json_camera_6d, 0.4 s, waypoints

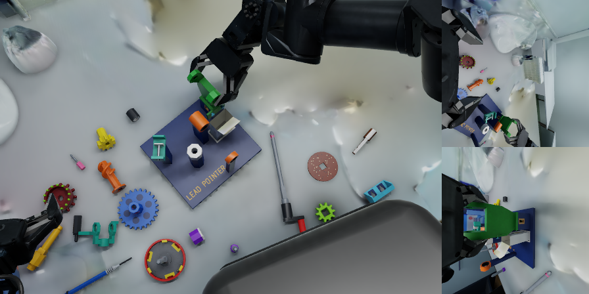R -34 -124 800, -53 63 57, 66 73 -19, 78. L -339 84 622, -9 -64 77, 99 -10 4, 107. Camera 907, 0 -25 -97
{"right": {"position": [-0.034, -0.124, 0.800], "rotation": [0.531, -0.272, 0.803, 0.659, 0.728, -0.190], "gripper": 0.078}, "left": {"position": [-0.339, 0.084, 0.622], "rotation": [-0.050, -0.765, -0.642, 0.995, -0.096, 0.037], "gripper": 0.107}}

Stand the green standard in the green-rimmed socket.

{"right": {"position": [-0.033, -0.125, 0.800], "rotation": [0.541, -0.266, 0.798, 0.654, 0.730, -0.200], "gripper": 0.093}, "left": {"position": [-0.339, 0.084, 0.622], "rotation": [-0.050, -0.765, -0.642, 0.995, -0.096, 0.037], "gripper": 0.107}}
